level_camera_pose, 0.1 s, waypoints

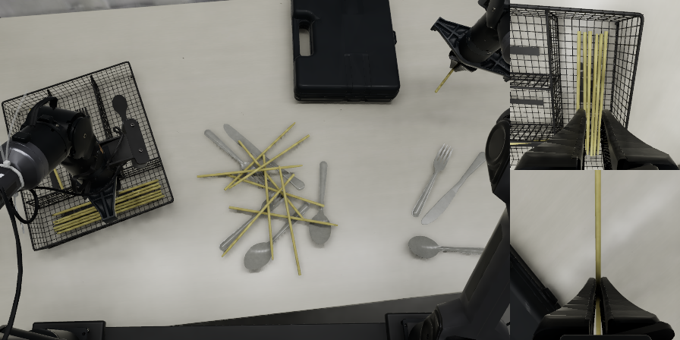R 405 743 517, 7 97 24, 78 10 -62, 4. L -236 750 262, 1 100 1, 37 1 -93, 14. Camera 849, 2 93 37, 100 -2 0
R601686379507597524578510438004 L441688316501600501537501407014

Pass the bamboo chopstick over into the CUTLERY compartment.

R601683379507597523578509438000 L441688315500600501536501407014
